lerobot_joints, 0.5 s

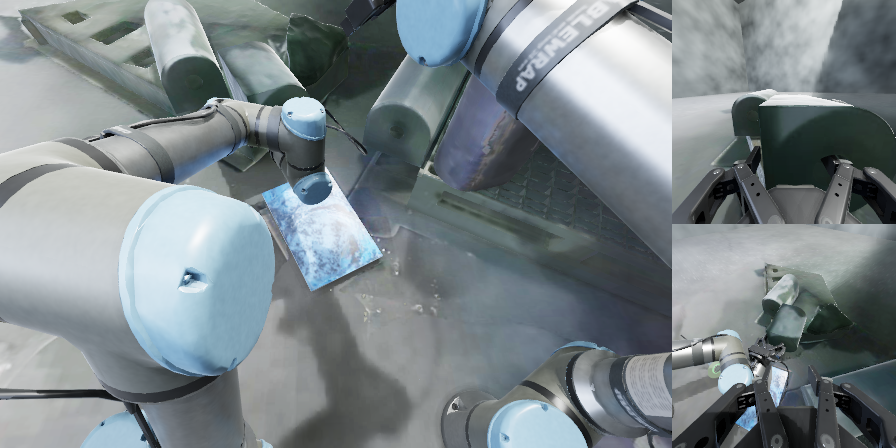R joints -60 -89 -85 -58 102 -14, 581 -51 489, 44 49 -75, 74 -67 0, 58. L joints -104 -117 -93 -160 -130 173, 702 165 209, 89 43 -12, 44 -90 -1, 88. Camera 72 2 745, 49 -3 -87, -2 -100 2
{"right_j1.pos": -59.6, "right_j2.pos": -89.1, "right_j3.pos": -84.6, "right_j4.pos": -57.6, "right_j5.pos": 102.0, "right_j6.pos": -13.6, "right_grip.pos": 66, "left_j1.pos": -104.0, "left_j2.pos": -117.2, "left_j3.pos": -93.3, "left_j4.pos": -160.5, "left_j5.pos": -130.4, "left_j6.pos": 173.4, "left_grip.pos": 100}

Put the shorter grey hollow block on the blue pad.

{"right_j1.pos": -59.6, "right_j2.pos": -89.1, "right_j3.pos": -84.6, "right_j4.pos": -57.6, "right_j5.pos": 102.0, "right_j6.pos": -13.6, "right_grip.pos": 66, "left_j1.pos": -105.1, "left_j2.pos": -118.4, "left_j3.pos": -91.7, "left_j4.pos": -160.0, "left_j5.pos": -133.1, "left_j6.pos": 173.1, "left_grip.pos": 100}
